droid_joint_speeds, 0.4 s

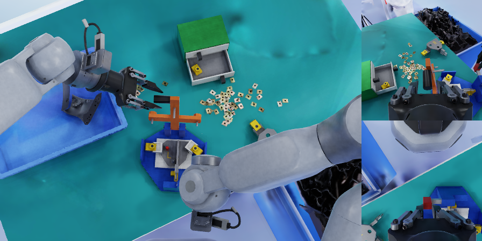R joints -127 -72 80 129 1 -20 -55, 292 -52 105, 17 -1 -99, 7 100 0, 18. L joints 140 41 -93 -89 -60 8 51, 484 51 206, -6 -71 -70, -100 8 0, 40. Camera 115 3 1254, 29 0 -96, -2 -100 0

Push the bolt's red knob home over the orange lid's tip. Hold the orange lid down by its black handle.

[0.00, 0.00, 0.00, 0.00, 0.00, 0.00, 0.00, 0.94, 0.00, 0.00, 0.00, 0.00, 0.00, 0.00, 0.00, 0.92]
